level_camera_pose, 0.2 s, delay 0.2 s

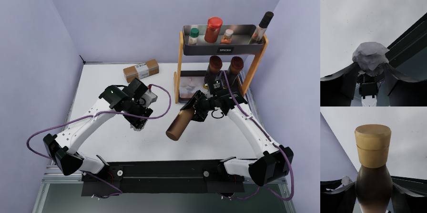R 129 735 402, -56 77 31, 63 64 -44, 59. L -97 732 348, 30 93 20, 71 -9 -69, 49. Camera 949, 0 86 51, 100 0 0
R532684350444577531563564456059 L476683337530593520571491431049

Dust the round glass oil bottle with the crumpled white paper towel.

R542685362458569559575563481019 L468692346523594524580495441006
